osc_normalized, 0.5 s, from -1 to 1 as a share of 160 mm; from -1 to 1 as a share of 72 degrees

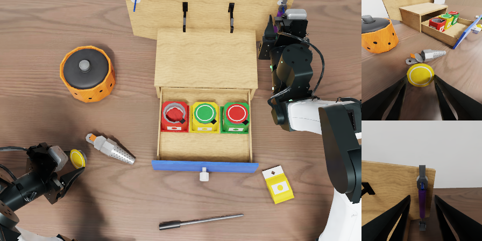R 540 -181 161, 100 -3 -9, -3 -100 0, 45. L 230 302 50, 60 -62 -50, -72 -70 0, 51. Camera 11 34 915, 35 2 -94, 1 -100 -2

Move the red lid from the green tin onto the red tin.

[-0.235, 0.057, 0.059, 0.000, -0.002, 0.015, 0.02, 0.000, 0.000, 0.000, 0.000, 0.000, 0.000, -0.04]
